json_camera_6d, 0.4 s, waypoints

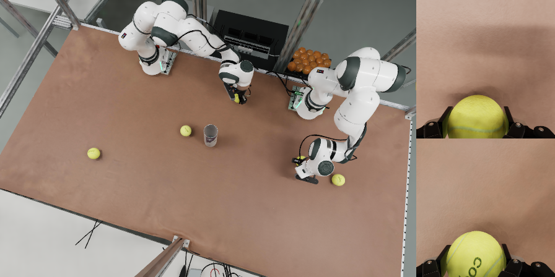R 194 -260 1540, 0 30 96, -40 -87 27, 68. L 552 142 1418, 6 3 100, -96 -26 7, 68. Camera 1433, 0 -29 -96
{"right": {"position": [0.194, -0.260, 1.540], "rotation": [-0.915, 0.383, -0.123, -0.403, -0.875, 0.270], "gripper": 0.068}, "left": {"position": [0.552, 0.142, 1.418], "rotation": [-0.262, 0.965, -0.016, -0.963, -0.260, 0.071], "gripper": 0.068}}

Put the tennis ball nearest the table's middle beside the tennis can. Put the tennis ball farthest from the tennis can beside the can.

{"right": {"position": [0.171, -0.254, 1.507], "rotation": [-0.915, 0.387, -0.111, -0.403, -0.876, 0.265], "gripper": 0.028}, "left": {"position": [0.502, 0.123, 1.357], "rotation": [-0.254, 0.967, -0.036, -0.966, -0.251, 0.068], "gripper": 0.028}}
